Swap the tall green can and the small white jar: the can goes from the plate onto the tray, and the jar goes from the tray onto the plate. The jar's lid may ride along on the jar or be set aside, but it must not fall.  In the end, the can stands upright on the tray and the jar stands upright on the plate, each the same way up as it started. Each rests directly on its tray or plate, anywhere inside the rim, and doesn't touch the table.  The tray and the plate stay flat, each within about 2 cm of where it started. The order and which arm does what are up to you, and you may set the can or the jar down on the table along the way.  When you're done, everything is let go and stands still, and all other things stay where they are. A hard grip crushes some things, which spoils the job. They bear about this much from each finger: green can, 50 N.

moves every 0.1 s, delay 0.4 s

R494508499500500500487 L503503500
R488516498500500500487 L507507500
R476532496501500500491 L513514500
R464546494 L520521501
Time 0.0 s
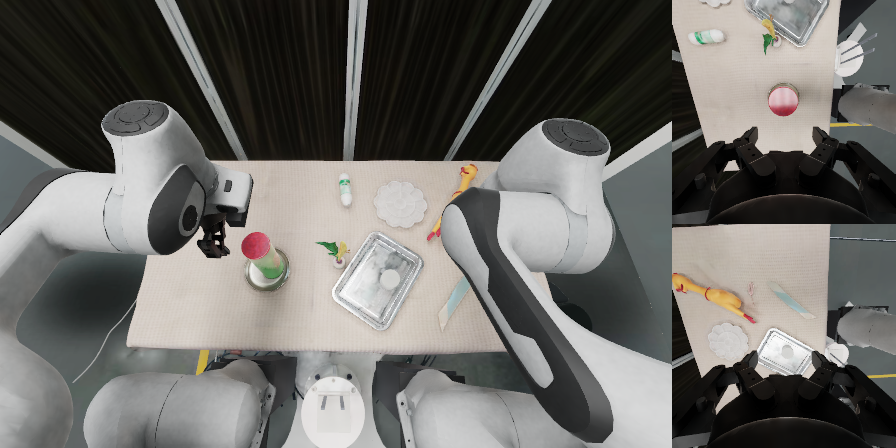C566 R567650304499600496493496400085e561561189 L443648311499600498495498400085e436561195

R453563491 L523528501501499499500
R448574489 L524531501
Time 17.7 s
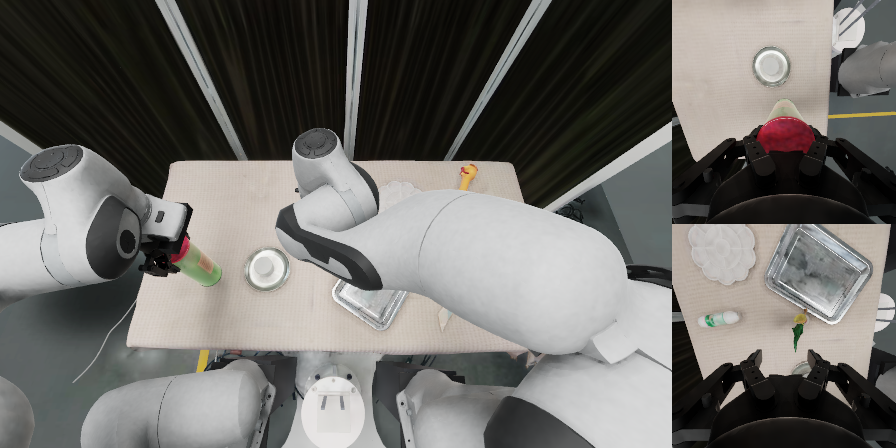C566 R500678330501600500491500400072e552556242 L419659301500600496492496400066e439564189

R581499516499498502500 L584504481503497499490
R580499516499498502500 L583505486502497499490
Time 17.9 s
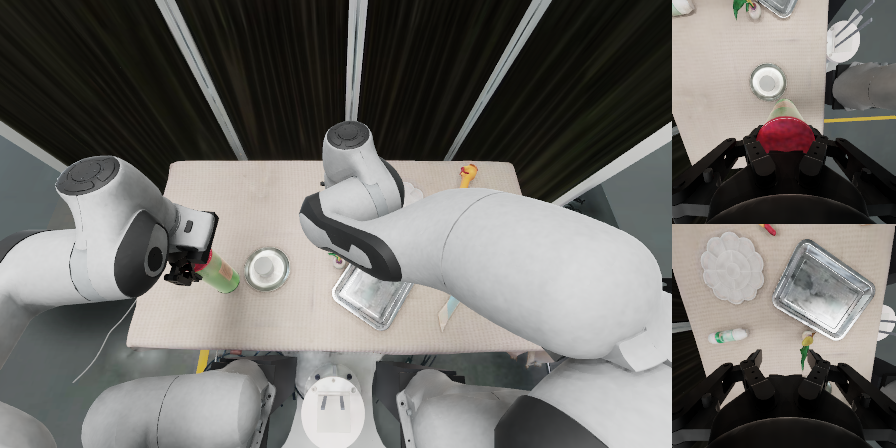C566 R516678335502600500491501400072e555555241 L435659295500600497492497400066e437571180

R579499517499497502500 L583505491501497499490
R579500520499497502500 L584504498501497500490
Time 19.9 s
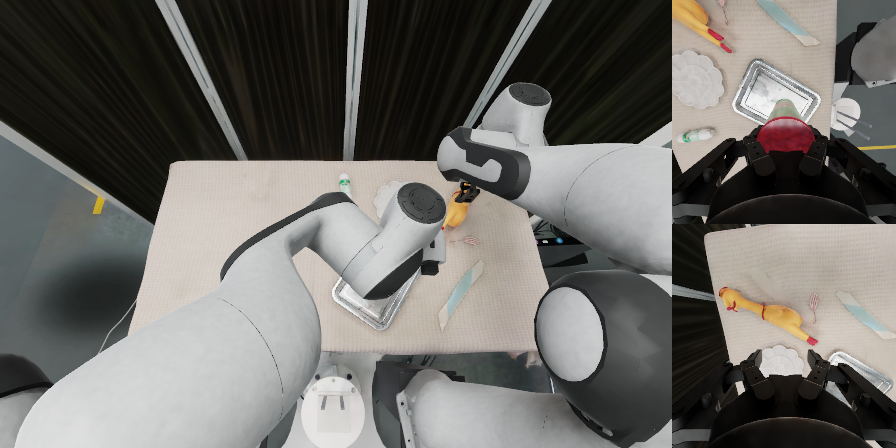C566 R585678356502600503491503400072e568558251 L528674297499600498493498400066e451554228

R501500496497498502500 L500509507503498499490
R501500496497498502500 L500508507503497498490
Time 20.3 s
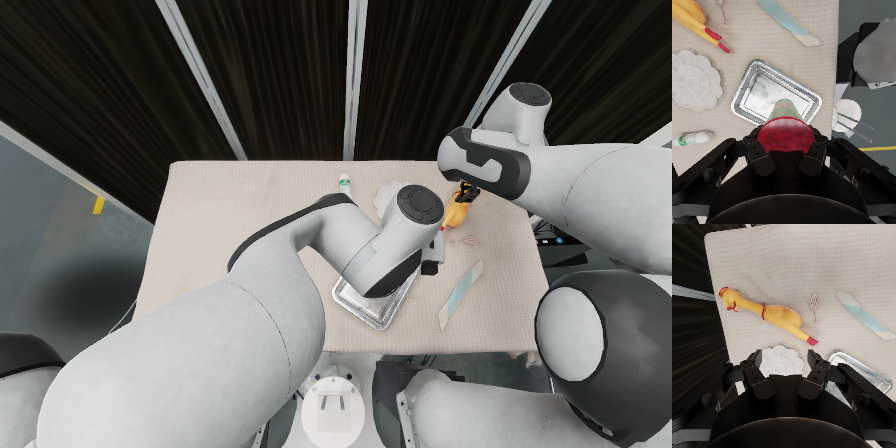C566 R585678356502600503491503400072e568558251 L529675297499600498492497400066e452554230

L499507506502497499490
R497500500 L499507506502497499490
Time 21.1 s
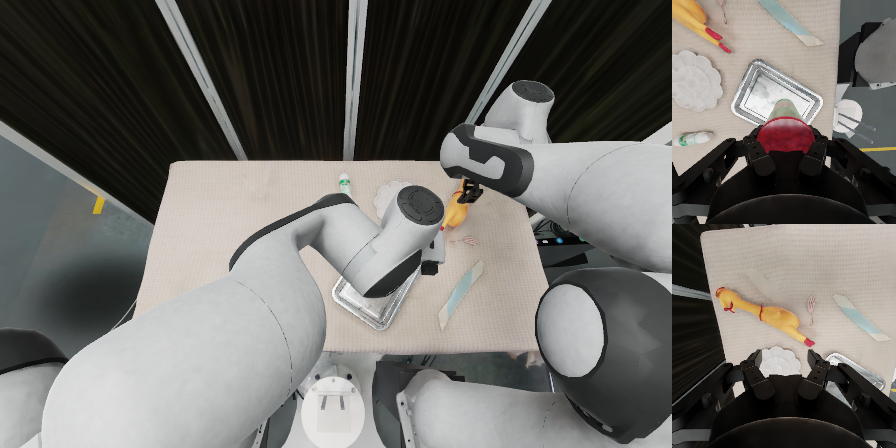C566 R586678355501600500493500400072e569559252 L529676298499600498493498400066e452554231

R497500500 L499505504
R497500500 L499505504
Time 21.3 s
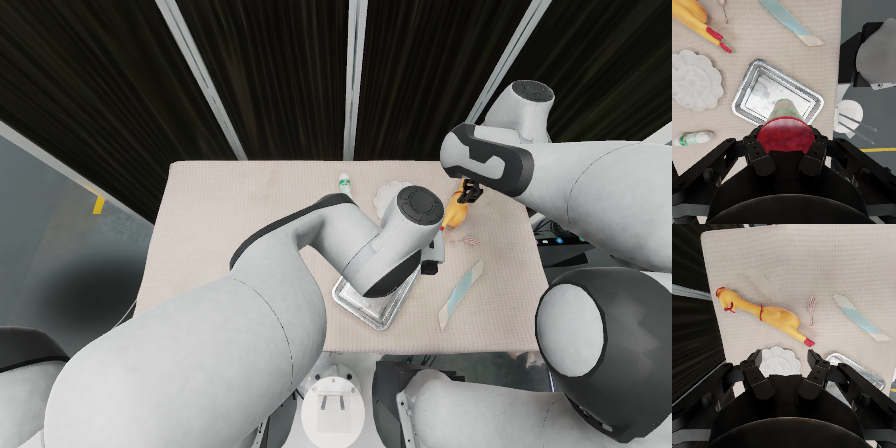C566 R586678355501600500493500400072e569559252 L529676298499600498493498400066e452554231

R497500500 L499505504
R497500500 L499505504
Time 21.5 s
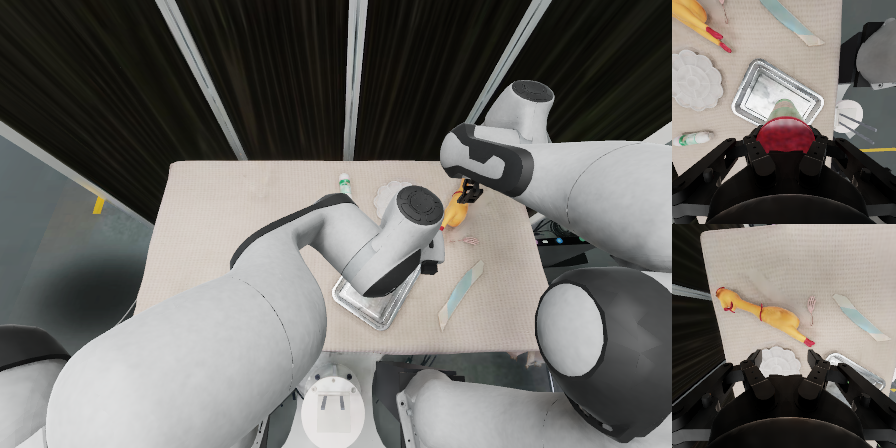C566 R586678355501600500493500400072e569559252 L529676298499600498493498400066e452554231

R497500500 L499505503
R497500500 L499505502
L499503501
L500502501
hold
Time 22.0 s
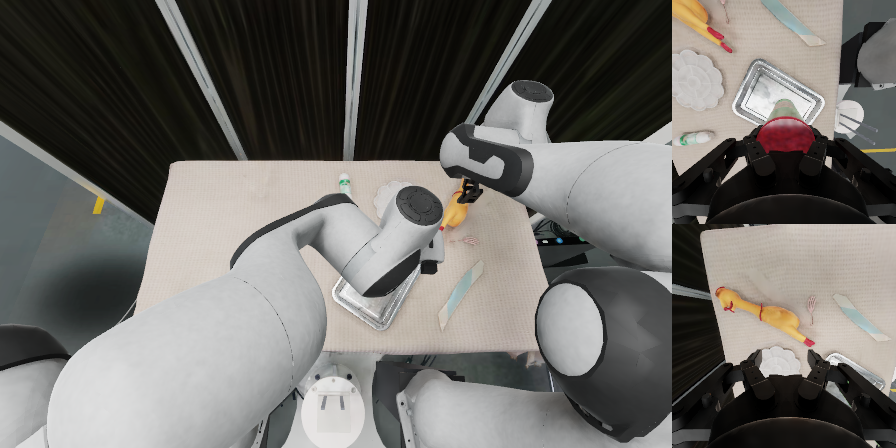C566 R586678355501600500493500400072e569559252 L529677298500600499494499400066e452554231

hold
hold
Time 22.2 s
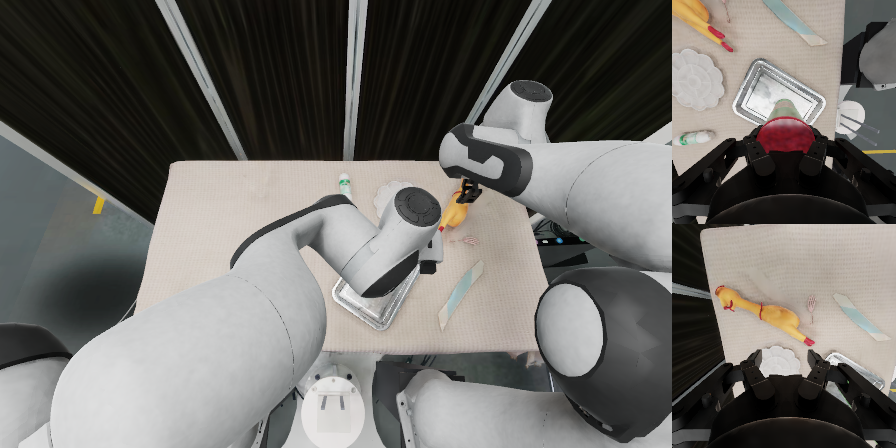C566 R586678355501600500493500400072e569559252 L529677298500600499494499400066e452554231

hold
hold
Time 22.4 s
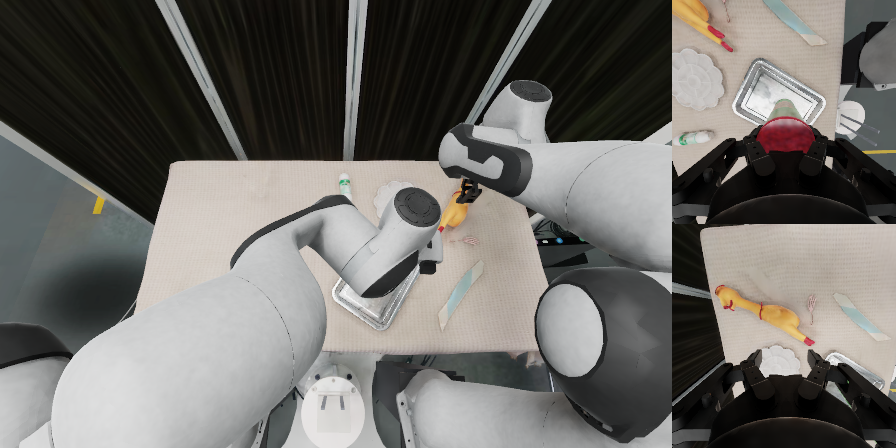C566 R586678355501600499493500400072e569559252 L529677298500600499494499400066e452554231

hold
hold
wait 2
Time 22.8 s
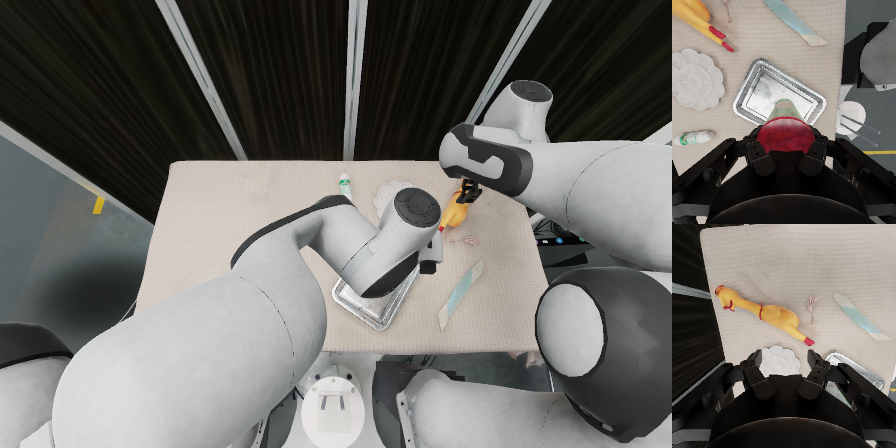C566 R586678355501600499493500400072e569559252 L529677299500600500494500400066e452554231

hold
L500500500500500500519
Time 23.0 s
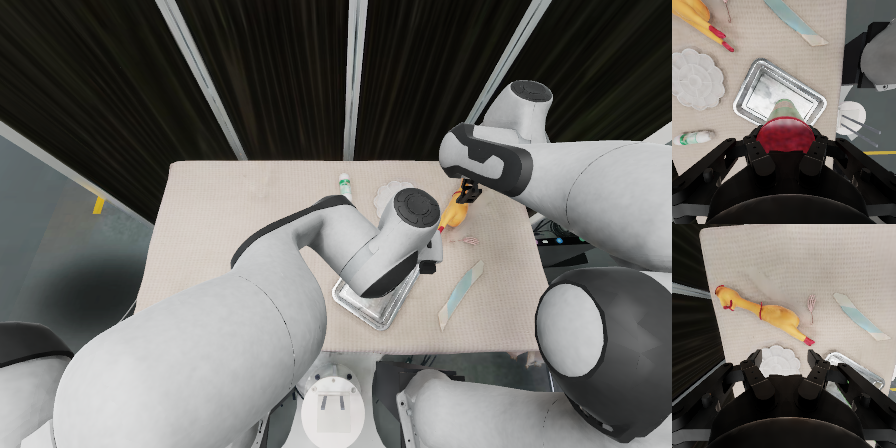C566 R586678355501600500493500400072e569559252 L529677299500600500495500400066e452554231

L500500500500500500519
L500500500500500500519
L499500500500500500513
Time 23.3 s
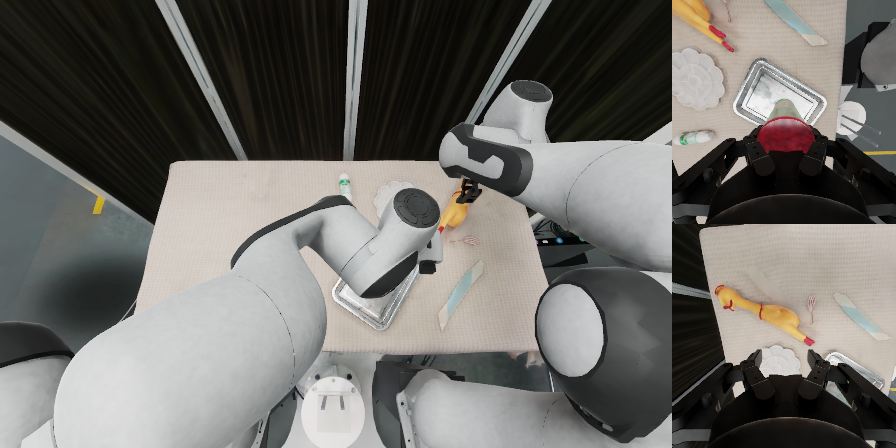C566 R586678355501600500493500400072e569559252 L529678299500600500495500400066e452554231

hold
hold
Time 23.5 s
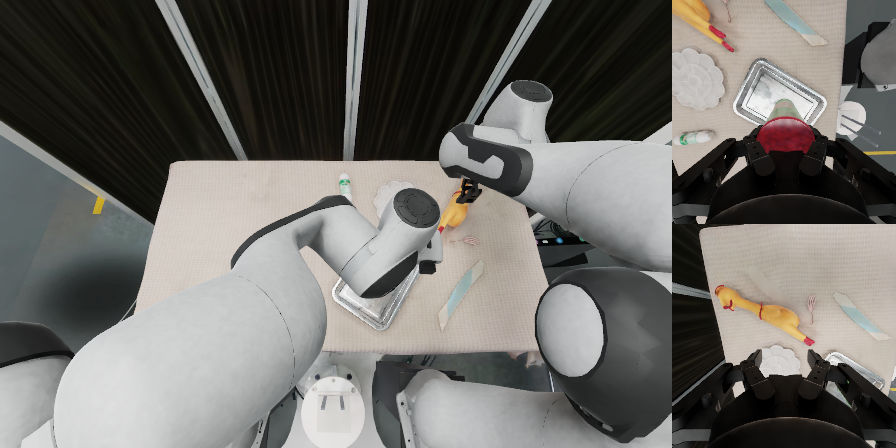C566 R586678355501600500493500400072e569559252 L529677299500600500495500400072e452554231

hold
hold
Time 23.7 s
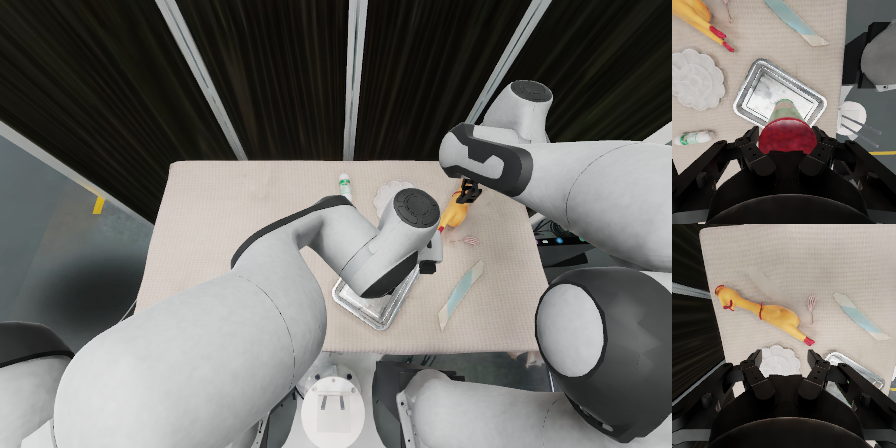C566 R586678355501600500493500400072e569559252 L529677299500600500495500400085e452554231

hold
hold
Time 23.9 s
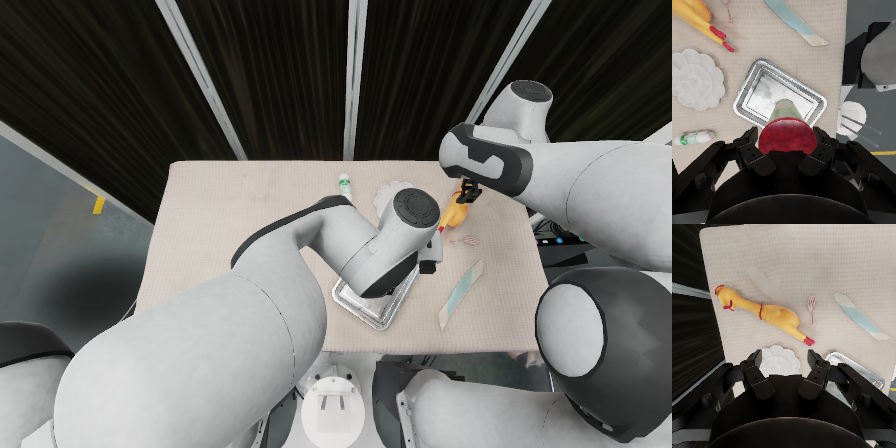C566 R586678355501600500493500400072e569559252 L529678299500600500495500400085e452554231

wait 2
L500492500
L500484500
L500469500
L500456499
L491440491
L483430483
L467435469
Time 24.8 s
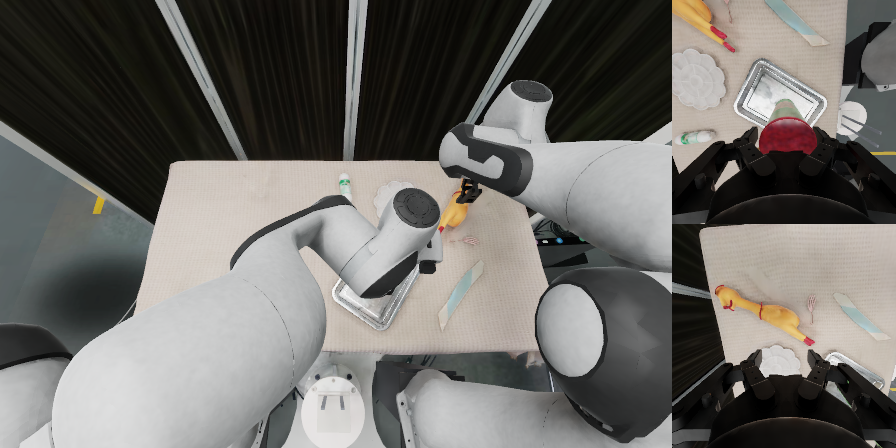C566 R586678355501600500493500400072e569559252 L529676299500600501495501400085e452554230

L455444457
L453460454499503499500
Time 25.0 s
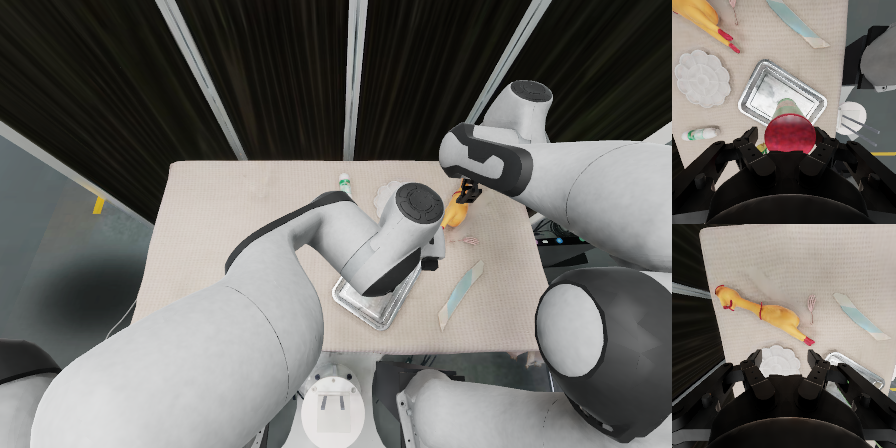C566 R586678355501600500493500400072e569559252 L528670300500600501496501400085e451554226

L454474456499503498500
L464485464499503498500
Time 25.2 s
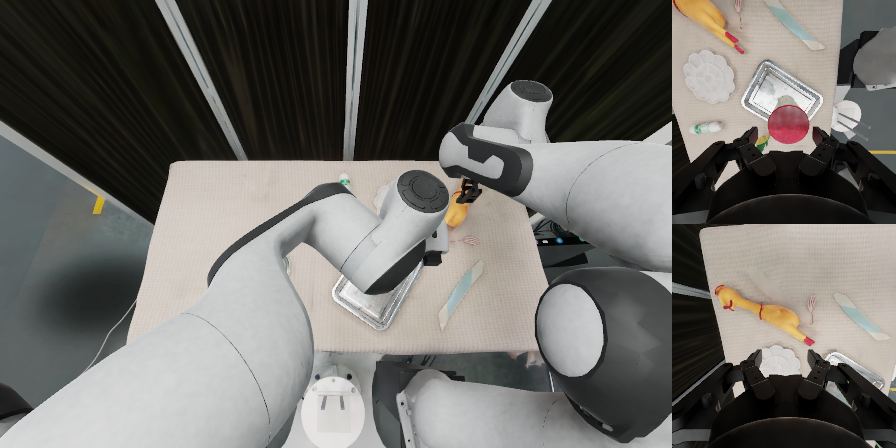C566 R586678355501600500493500400072e569559252 L525661299499600501497501400085e448555218

L474492472498503498500
L486495479498503498500
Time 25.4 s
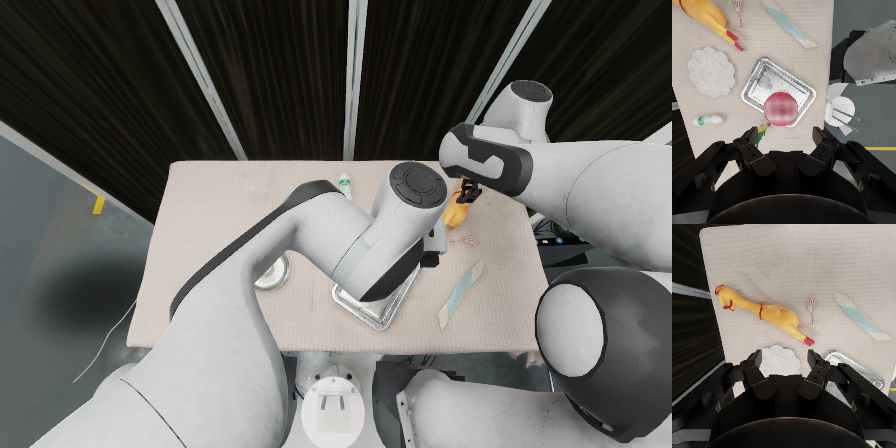C566 R586678355501600500493500400072e569559252 L519654294498600501497501400085e443557208

L494497484497503498500
L498497487496503498500
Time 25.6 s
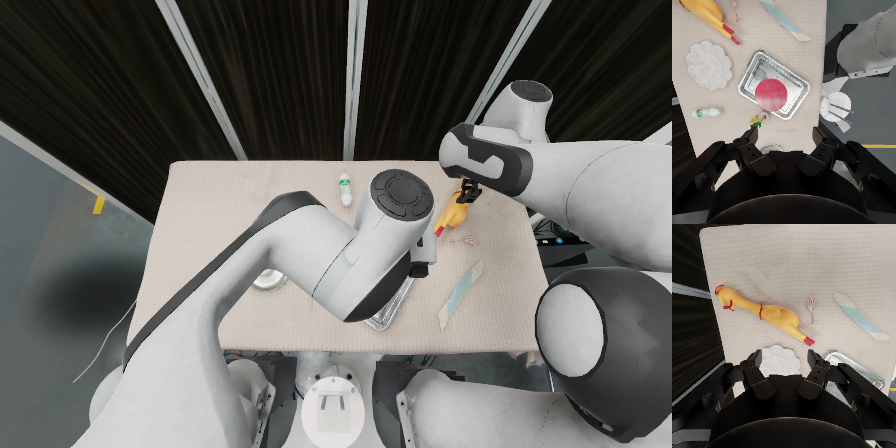C566 R586678355501600500493500400072e569559252 L513651289498600502497502400085e439559199

L500497488496503498500
L501497488496503498500
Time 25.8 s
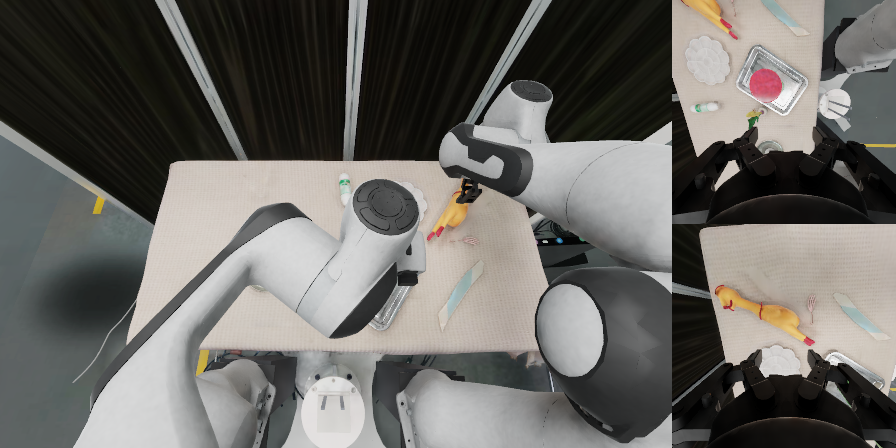C566 R586678355501600500493500400072e569559252 L510651288498600503497503400085e437561195

L501497488496503498500
L501497488496503498500
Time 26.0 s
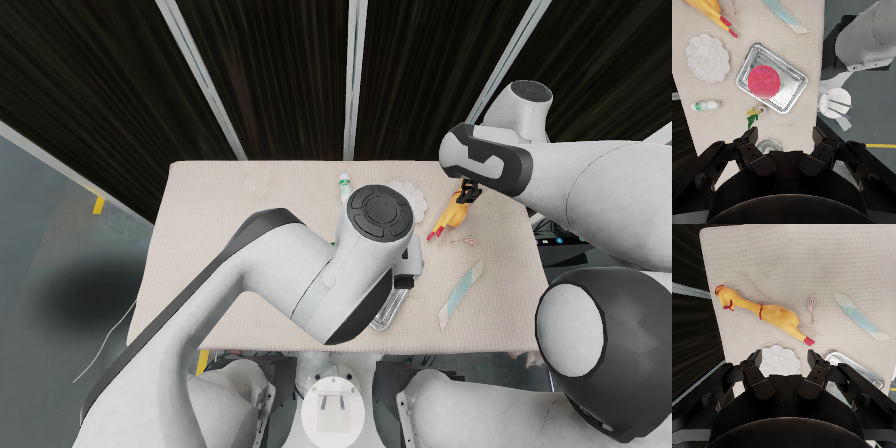C566 R586678355501600500493500400072e569559252 L509651287498600504498504400085e437562194

L501497488496503498500
L501497488496503498500
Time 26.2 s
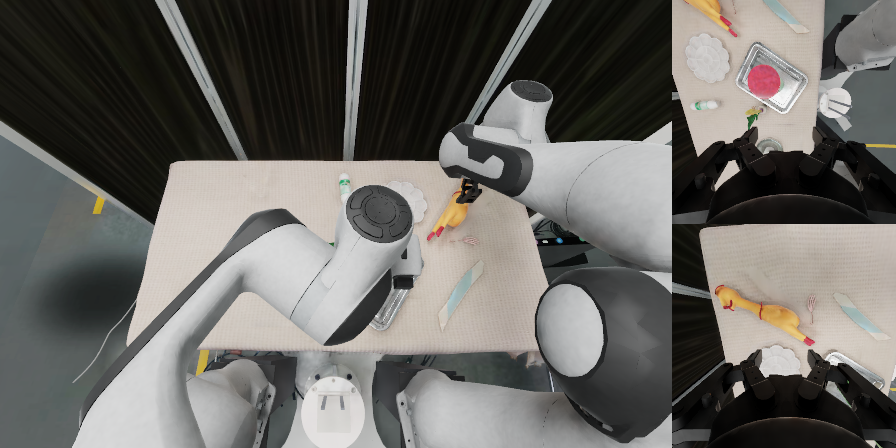C566 R586678355501600500493500400072e569559252 L509651287498600504498504400085e437562194

L501496490497503498500
L500497494498502498500
L500498497
hold
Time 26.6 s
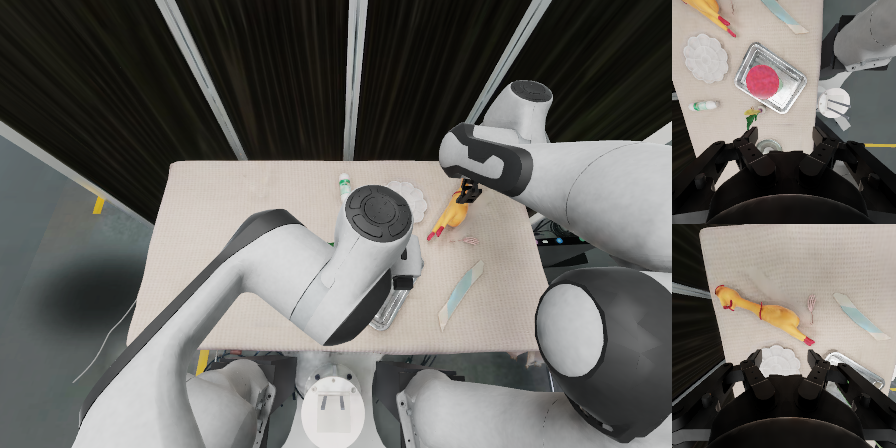C566 R586678355501600500493500400072e569559252 L509651286499600502497502400085e436562194

hold
hold
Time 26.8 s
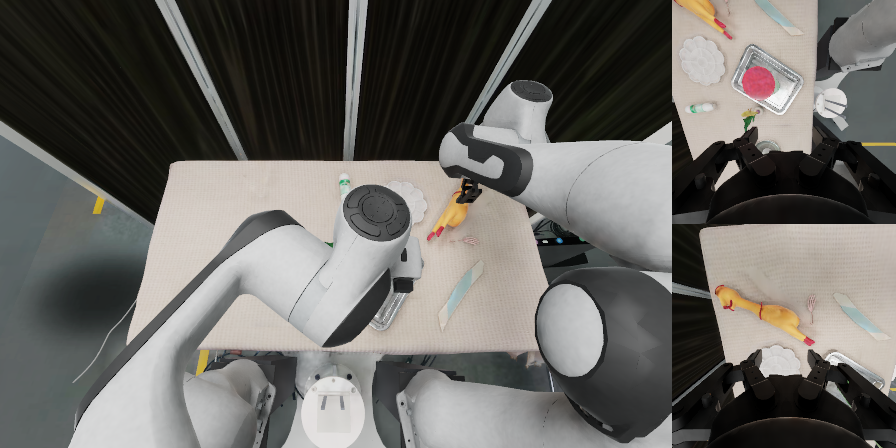C566 R586678355501600500493500400072e569559252 L510650285500600501496501400085e436562193

hold
hold
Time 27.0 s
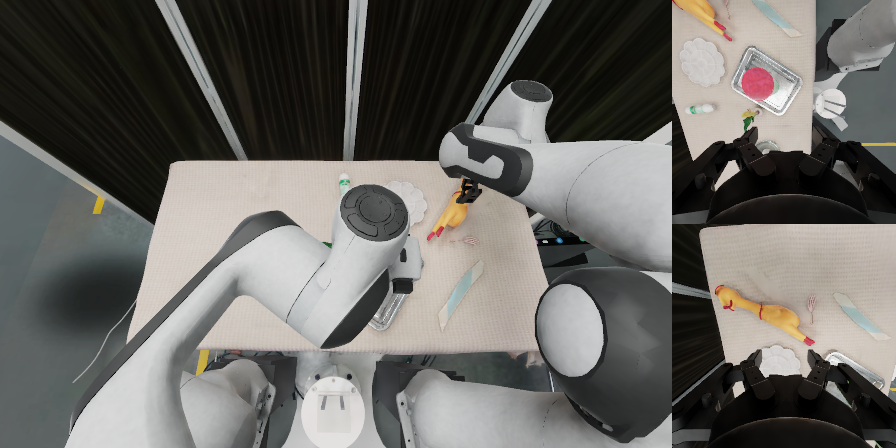C566 R586678355501600500493500400072e569559252 L509650285500600501495501400085e435562193

hold
hold
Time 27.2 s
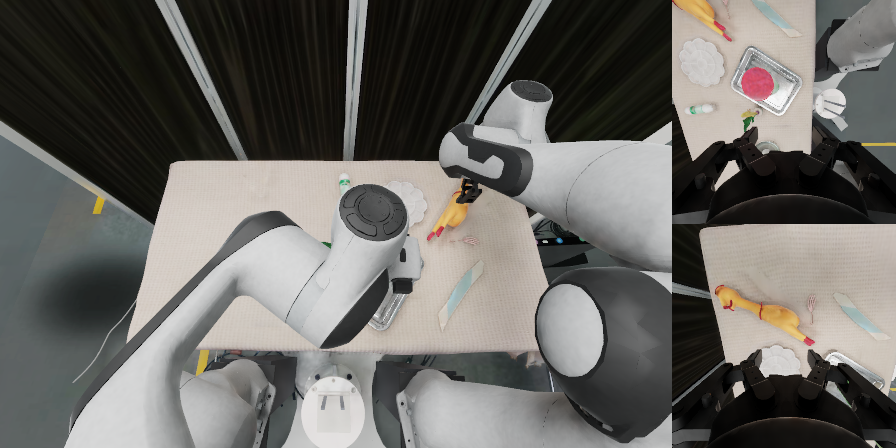C566 R586678355501600500493500400072e569559252 L509650284500600500495500400085e435562193

hold
hold
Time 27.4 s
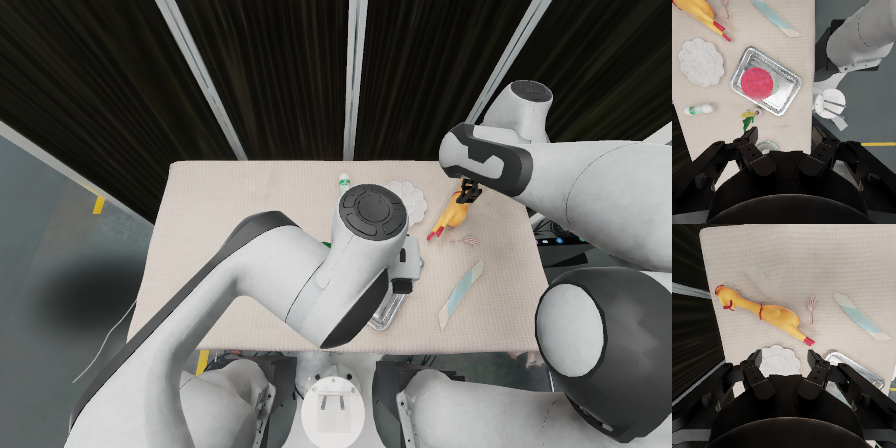C566 R586678355501600500493500400072e569559252 L509650284500600500495500400085e435562193

hold
hold
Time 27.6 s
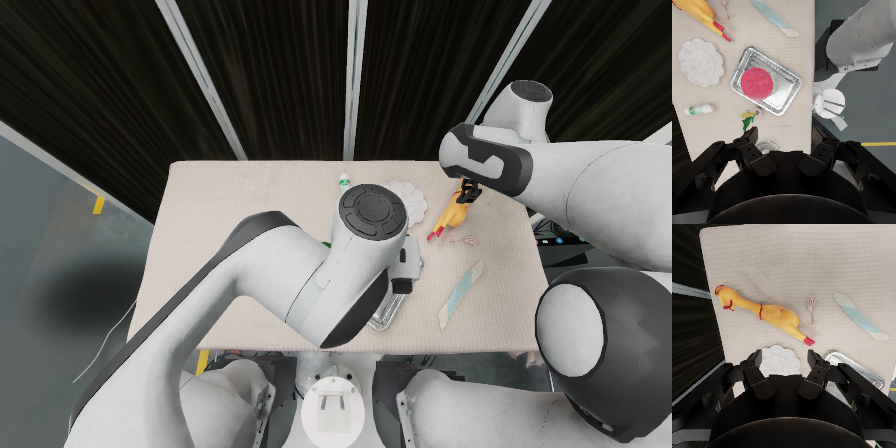C566 R586678355501600500493500400072e569559252 L509650284500600500495500400085e435562193

hold
hold
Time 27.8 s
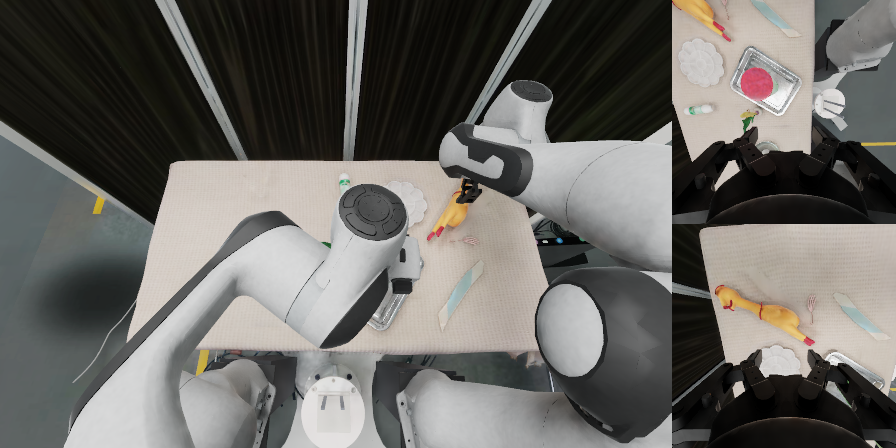C566 R586678355501600500493500400072e569559252 L509650284500600500495500400085e435562193

hold
hold
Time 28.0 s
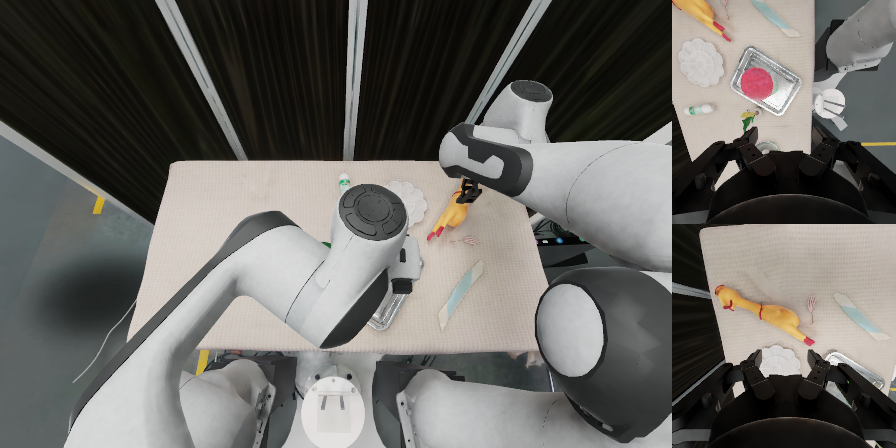C566 R586678355501600500493500400072e569559252 L509650284500600500495500400085e435562193

done
